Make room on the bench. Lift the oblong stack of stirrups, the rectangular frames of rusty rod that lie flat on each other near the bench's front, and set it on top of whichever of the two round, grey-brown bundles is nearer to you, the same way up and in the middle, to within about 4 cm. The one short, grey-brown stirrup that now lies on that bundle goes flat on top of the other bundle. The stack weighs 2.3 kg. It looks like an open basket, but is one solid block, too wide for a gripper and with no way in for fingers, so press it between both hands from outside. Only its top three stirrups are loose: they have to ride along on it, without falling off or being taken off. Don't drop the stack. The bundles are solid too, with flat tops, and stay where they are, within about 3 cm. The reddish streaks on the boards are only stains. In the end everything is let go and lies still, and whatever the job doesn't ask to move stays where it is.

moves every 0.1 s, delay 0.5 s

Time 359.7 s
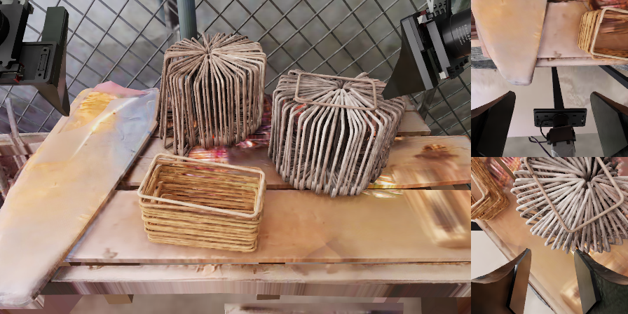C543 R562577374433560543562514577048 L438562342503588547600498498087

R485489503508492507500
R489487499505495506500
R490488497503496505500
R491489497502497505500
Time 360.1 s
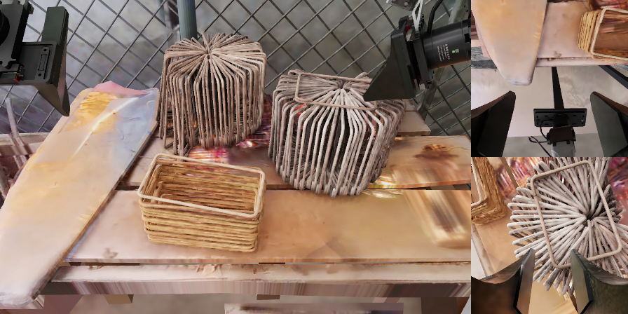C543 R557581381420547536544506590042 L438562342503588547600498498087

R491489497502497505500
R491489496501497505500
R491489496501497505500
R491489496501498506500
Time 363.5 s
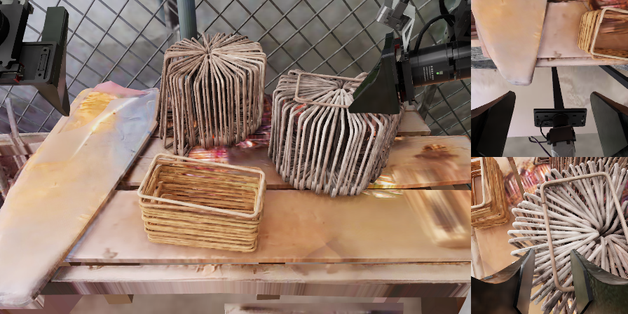C543 R552587380414540532537505593042 L438562342503588547600498498087

R501521496499501497500
R503521496498501496460
R504521497497501495460
R505521499496501494477
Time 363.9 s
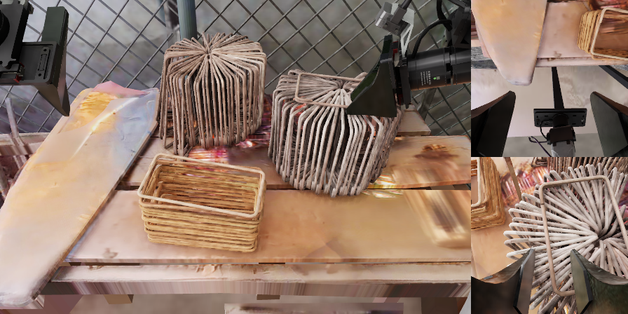C543 R552588381413537533536500593042 L438562342503588547600498498087

R506521498496502494500
R506521498496502494500
R506521498496502494500
R506521498496502494496
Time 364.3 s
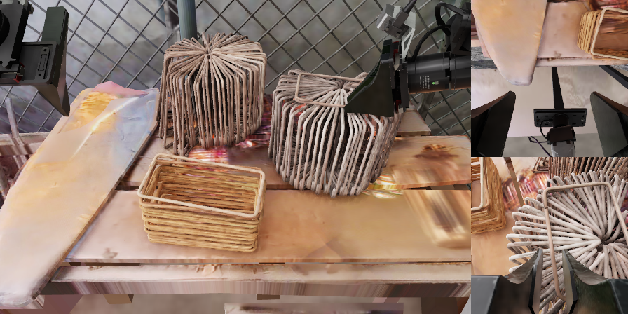C543 R551588380412533533535499594005 L438562342503588547600498498087

R506521498495502494496
R506521498495502494496
R506521498495502494496
R506521498495502494496
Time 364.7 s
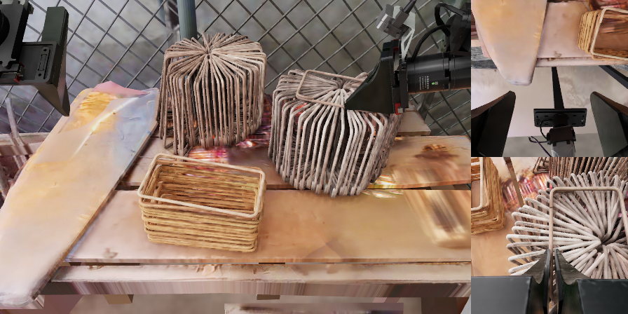C543 R550588380412533533535499594005 L438562342503588547600498498087

R506521498495502494496
R506521498495502494496
R506521498495502494496
R501496500500501497496
R497472501504500500496
R488461506503501500496
R480451511503503500496
R462453520502508500496
R451455529502514499496
R445461541503519499496
R445468550503523500496
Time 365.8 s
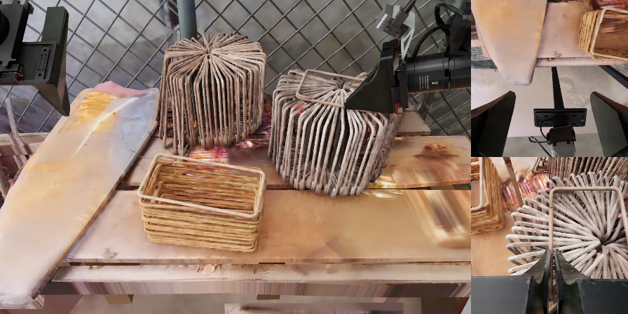C543 R550585381412533534535498594005 L438562342503588547600498498087

R449479557503526501496
R451485560503527501496
R451491563503527502496
R451492565504528502496
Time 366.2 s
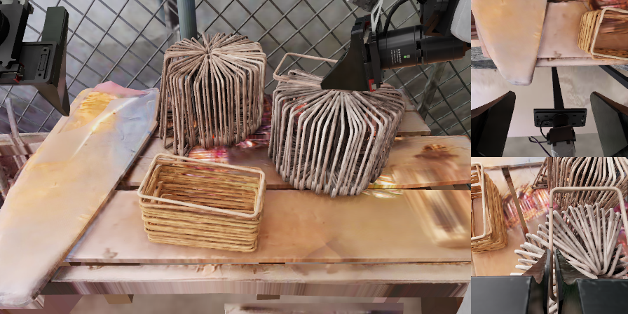C543 R533577386414536537539500592005 L438562342503588547600498498087

R452493562504528501496
R453492560505527501496
R460493555506525501496
R468500548504523501496
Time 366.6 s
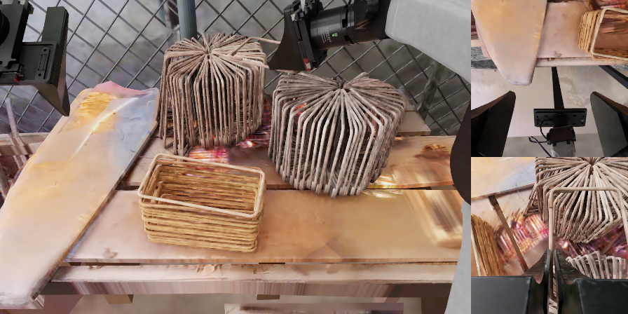C543 R512576398422539549554502584005 L438562342503588547600498498087

R481509539503519501496
R489515532502516501496
R497519523501512500496
R501518519502509500496
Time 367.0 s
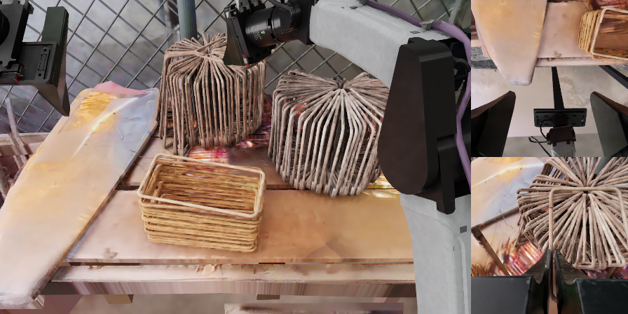C543 R492580412433542562568502573005 L438562342503588547600498498087

R503520515501507500496
R504522513500507499496
R505522511500506499496
R505521510499506499496
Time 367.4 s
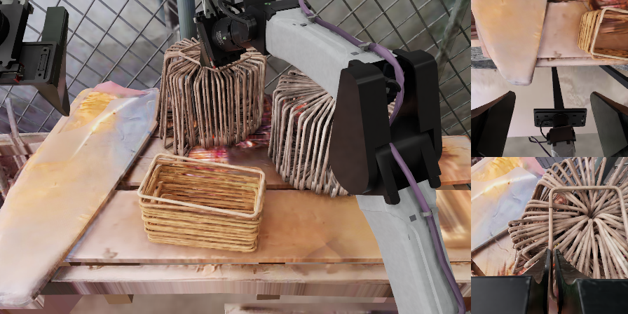C543 R484586418440542568575502566005 L438562342503588547600498498087

R505520509499506498496
R506520508498505498496
R506520508498505498496
R506520508498505498496
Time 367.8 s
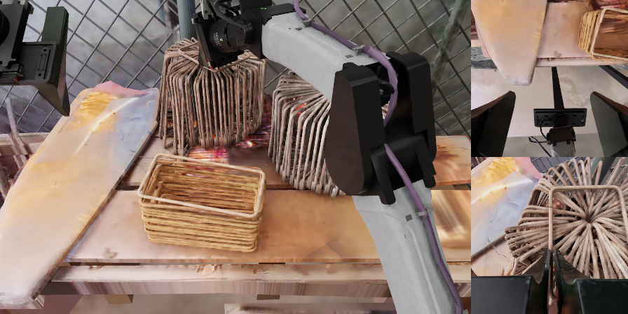C543 R483587420441540570577501564005 L438562342503588547600498498087

R506520508498505498496
R506520508498505498496
R506519508498505498496
R505519506498504498496
R505517503497503498496
R505516501497503498496
R505516500496502498496
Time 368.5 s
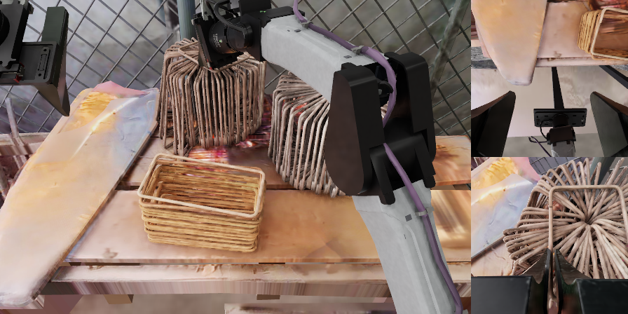C543 R483587421441540571577501564005 L438562342503588547600498498087

R504516500496502498496
R504516499496501497496
R504516499496501497496
R504516499496501497526 L500504502499500499500
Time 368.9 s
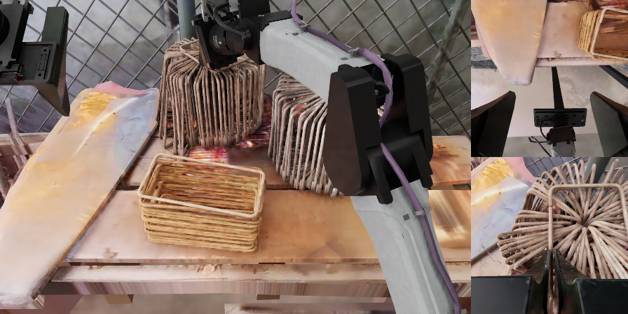C543 R484588422443538573579501562005 L438562342503588547600498498087

R504516499496501497526 L501509505499500498500
R506491493497500499520 L502515509498501496500
R508466488499499500500 L503519513498502494500
R516448477 L504522517499502492500
R523430466 L505525519500503491500
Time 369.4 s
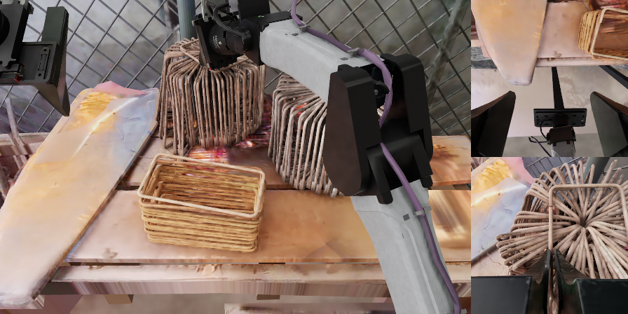C543 R484588422443538573579501561009 L438562342503588547600498498087

R525428464500500503500 L506526520500503491491
R525425465502501506500 L507525521501504490491
R528426461500504511500 L507524521502504490482
R531432455495507515500 L507525520502504490488
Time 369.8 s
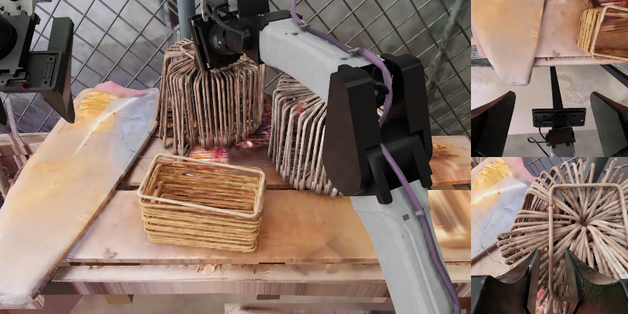C543 R485588420444543571579502561029 L438569344506590543600494498087

R536436446488512520508 L508525519502504490479
R539437440484515525508 L509525519502504490485
R538444437481517527517 L508525519502504489476
R535452436479518529513 L508525518502504489484
